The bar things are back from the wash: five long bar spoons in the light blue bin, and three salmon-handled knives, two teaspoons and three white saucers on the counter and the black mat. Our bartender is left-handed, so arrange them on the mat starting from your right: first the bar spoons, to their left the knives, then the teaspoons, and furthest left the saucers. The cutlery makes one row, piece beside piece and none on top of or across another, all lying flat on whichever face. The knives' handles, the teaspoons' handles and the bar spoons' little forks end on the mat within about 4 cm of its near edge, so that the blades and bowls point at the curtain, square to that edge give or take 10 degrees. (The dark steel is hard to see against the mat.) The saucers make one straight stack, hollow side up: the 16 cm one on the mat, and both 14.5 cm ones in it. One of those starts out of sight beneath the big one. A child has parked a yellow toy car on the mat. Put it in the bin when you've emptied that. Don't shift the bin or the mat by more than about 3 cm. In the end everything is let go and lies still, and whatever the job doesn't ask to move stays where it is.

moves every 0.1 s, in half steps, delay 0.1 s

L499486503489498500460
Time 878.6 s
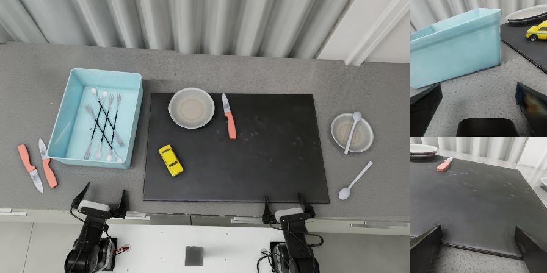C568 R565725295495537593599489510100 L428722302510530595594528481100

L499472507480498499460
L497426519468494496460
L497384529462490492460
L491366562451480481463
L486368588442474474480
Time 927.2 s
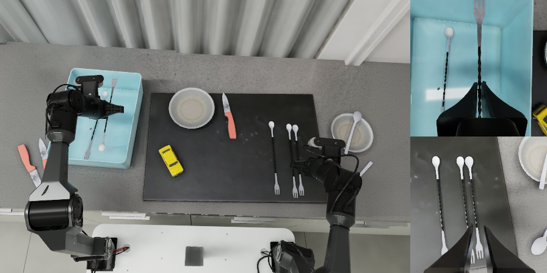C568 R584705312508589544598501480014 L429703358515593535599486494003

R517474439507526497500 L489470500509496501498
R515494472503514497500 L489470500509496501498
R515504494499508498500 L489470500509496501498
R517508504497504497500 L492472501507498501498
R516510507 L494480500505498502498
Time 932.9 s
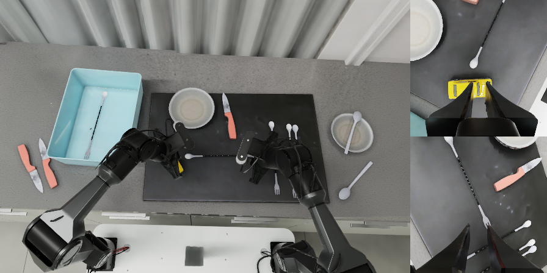C568 R535704322477593529528477593023 L477701320532592522551502414015

R425488502503444497500 L339480476504424494500
R459484489501470502500 L338494477506418493500
R478482483499484503500 L337506480508412493500
R487480479500492504500 L348520481506412493500
R489480478500494504500 L359528488504414494500
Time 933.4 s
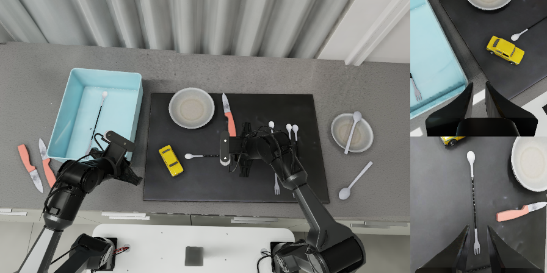C568 R527705325474593525507475597023 L446696313521588542588502452015

R489480478500494504500 L395528497503434497500
R489480478500494504500 L425526507502452499500
R493482481 L458520513501474502500
R495484487 L477516518499486503500
R497490493 L489514520497494503500
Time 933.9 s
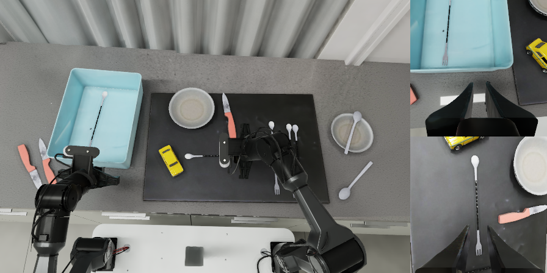C568 R526703323472593524505476597023 L429698309506586550599500489015

R499496498 L490514519
L492514518
L492514518
L493512516
L496510512
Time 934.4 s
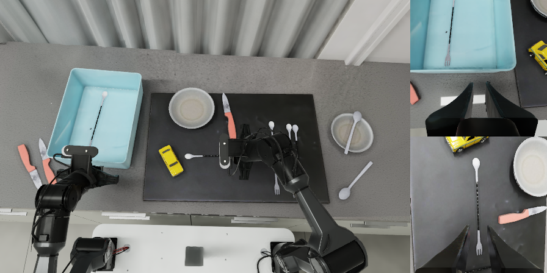C568 R525702322472593524504476597023 L428698311505586551599501490015

L499508507
L499504503
hold
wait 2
R495514504496500500500 L495498515498500501500
R493528509491498499500 L490496530494500502500
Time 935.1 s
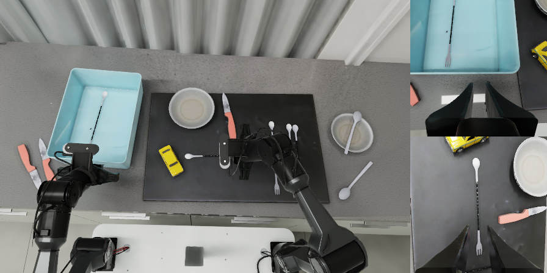C568 R525702322472593524504476597023 L428699312504587550600501490015

R483562522482496499500 L480486573492500507500
R475592534476492499500 L472476606491500510500
R474604538474494500500 L461478639493502514500
R479600539477496501500 L453486651495504515500
R489578526480498499500 L453494646500508517500
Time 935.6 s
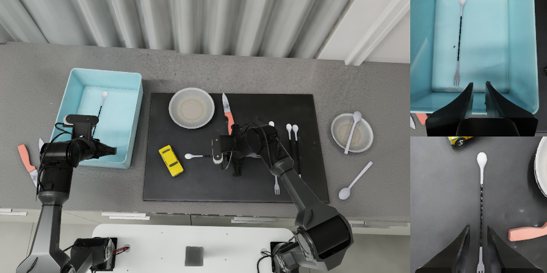C568 R521717326472595510500490599023 L423700331499591541599505491015

R494560513484500498500 L457496638506510515500
R501540504488500496500 L468492601509508511500
R504528500490502497500 L478486569510506509500
R504518499491502499500 L489474530509504507500
R506512498493502499500 L495466509510504504500
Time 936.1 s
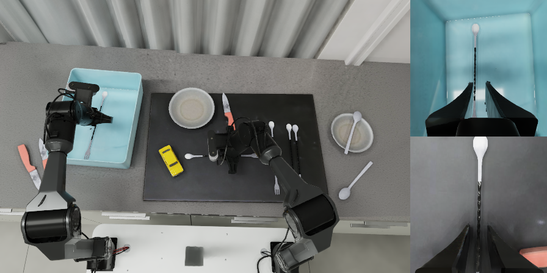C568 R520728329473596501499499600023 L416705356494592539598512487015

R505512496493500499500 L497462499510502503500
R507512495493500499500 L500462496510502503500
R507510495496500500477 L500462494510502503500
R507510495496502500477 L500462494510502503500
R507512497495502498489 L500464494509502501500
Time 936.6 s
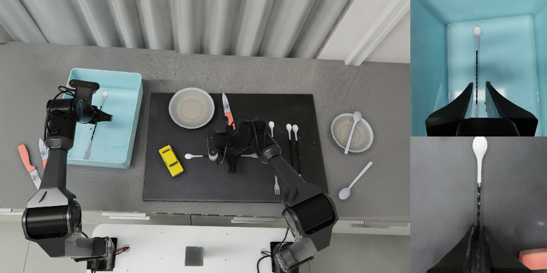C568 R519728329473596500499500600007 L415705357493591540598513486015

R507512497 L500472494507500501500
R507510497 L500484496
R507510497 L500496496
R507508497
R507508495
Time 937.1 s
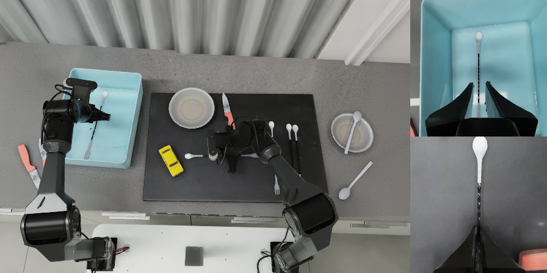C568 R519728329472596500499500600004 L415701356493590544598515486015

R505508496
R506508498
R504494499502500499497
R502482499507498501497
R501452502517498504497
R501424502525498507497
R498416501527498508497
R492418501526498511497
R489440500518498508497
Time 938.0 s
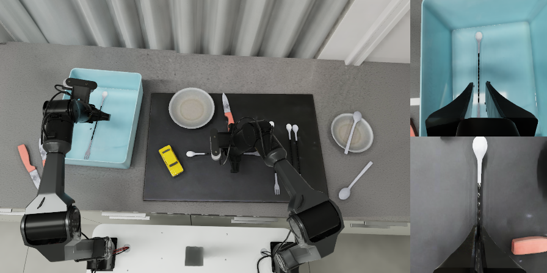C568 R521721329471595507499492600004 L415701356493590544598514487015

R490458502513498506497
R490466502511498506497
R490466502511498506497
R490466502510498504497
R489468500510498504497
R489472500509498505497
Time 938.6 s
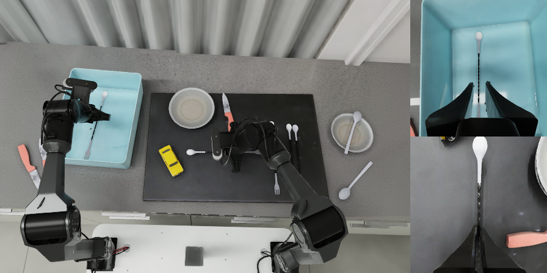C568 R521718329470595510500489599004 L415701356493590543598514487015

R490480502506498504497
R493488503
R494494500
R496498500
R496500500
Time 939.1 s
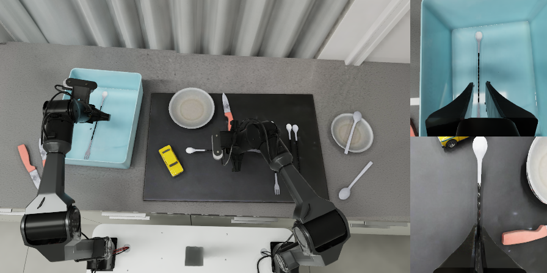C568 R521716329469594512499487599004 L415701356493590543598514487015

hold
hold
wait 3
R514502503500514500497 L499514503
R529504503497526499497 L496528506
R568508503492562501497 L489562515499500503500
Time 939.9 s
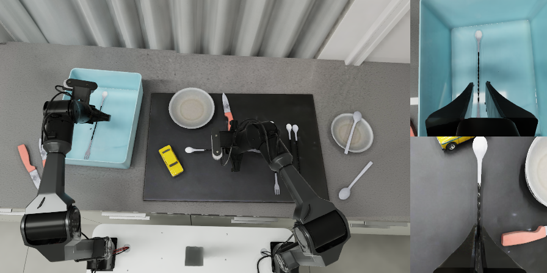C568 R520715329468594514503486599004 L415703356493590542598514487015

R607516504487590501497 L484590526
R637520509488616503497 L483608526497498503500
R651520510489628504497 L481612523494498502500
R655522511492634507497 L484590515492500501500
R657522510496636510497 L489572509489500500500
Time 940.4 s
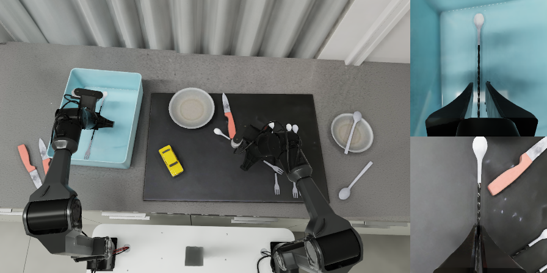C568 R541716330479594525564494576004 L413720358491591540598515487015

R652526508497630510497 L493552503491500499500
R647530506497624510497 L496540500491500499500
R610544501493588503497 L497530497494500500500
R578556496487556499497 L497528497492500501500
R546556497483526496497 L497528497492500501500
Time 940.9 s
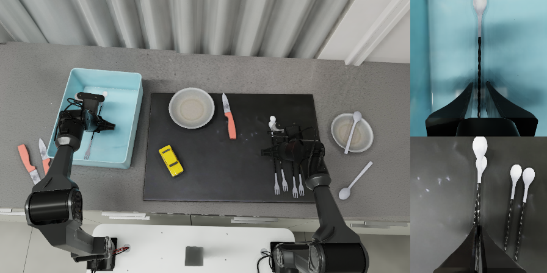C568 R567721330497595531600502502004 L412727359491593537598514487015

R533554495483512494497 L497528497492500501500
R526544494486504493497 L496528495492500501485
R524536490488502492497 L498528494491502499485
R523528493490502491497 L498526494493502499500
R521524494493502492497 L498526494493500499500
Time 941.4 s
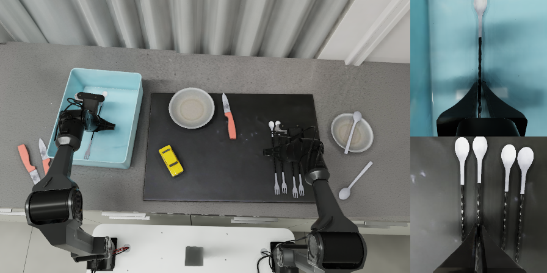C568 R569727330499597525600502497004 L412727359491593537598515487003

R519520494493500494514 L498524494493500499500
R517518495495500493512 L498524494493500499498
R517512495497500493508 L501510497497500499498
R517508495498500494500 L502498499500500500498
R512490502505500496500 L503474503506500500498
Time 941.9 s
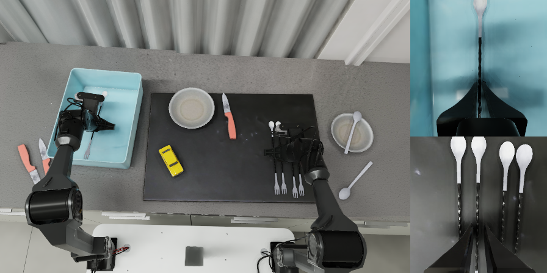C568 R570727329500597524600501497014 L411727359491593537598515487003

R507472506512500497500 L505448507513500501498
R517450515519504499500 L505416507509502501498
R526436522523508499500 L504386505506500500498
R575442532518520497500 L503368503502500499498
R618454536509532496500 L505366496499500498498
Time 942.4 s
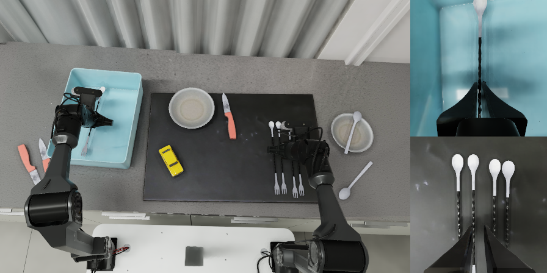C568 R573720332501594533600501493014 L411718360490593537598515487003

R653466537501538497500 L504390494
R666476537497540497500 L505418491
R670478537497536497517 L504448494
R671476539499534496517 L506466498
R663474536500528496508 L504472500
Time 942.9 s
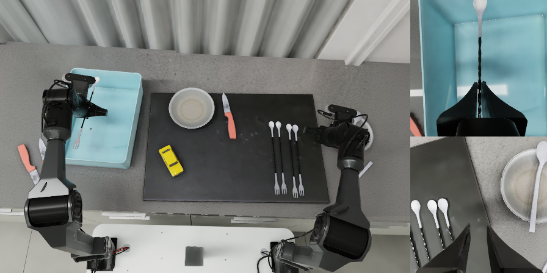C568 R607712342512593534593501464030 L411704359490593534598515487003

R653474531502524495500 L504474500
R614478521502518495500 L504474500
R581482513502512495500 L504476500
R543486504501506497500 L504478500
R523486499 L502482499
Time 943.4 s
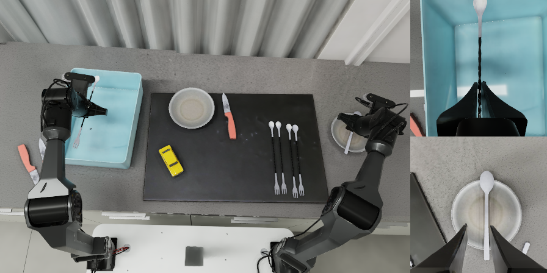C568 R628710347517593533588501453030 L412703360491593535598514487003

R511486496 L502488499
R507486497 L500494500
R507486497
R507486495
R507488495
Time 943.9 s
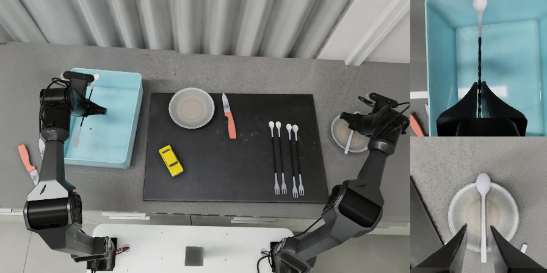C568 R629710347517593533588501453030 L412701360491593537598514487003

R505488496
R503490497
R501490497
R500494500
hold
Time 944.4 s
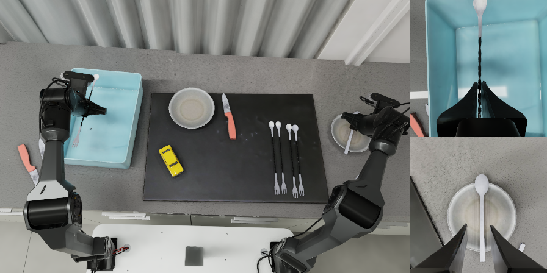C568 R630709347517593533588500452030 L412701360491593537598514487003

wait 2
R506514504497498499500 L518496497
R510528509496498501500 L534492493501502497498
R520558518491498504500 L577478482506504493498
R530586527485498506500 L616470473509504490498
R524588523486498508500 L652470465508506484498
